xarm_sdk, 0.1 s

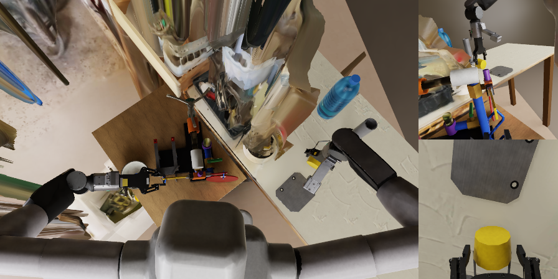R 341 -389 57, 8 -5 -100, 56 83 0, 70. L 245 160 113, 11 -96 -25, -99 -7 -13, 23. Camera 46 10 1223, 30 -1 -95, 3 -100 1
right.set_servo_cartesian([340.7, -389.2, 57.4, 179.7, 5.6, 145.8])
right.set_gripper_position(843)
left.set_servo_cartesian([244.8, 159.7, 112.8, -152.4, -73.4, -112.4])
left.set_gripper_position(276)

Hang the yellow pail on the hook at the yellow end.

right.set_servo_cartesian([339.8, -390.0, 38.9, 180.0, 5.4, 145.6])
right.set_gripper_position(850)
left.set_servo_cartesian([244.9, 159.6, 112.9, -152.1, -73.4, -112.7])
left.set_gripper_position(0)
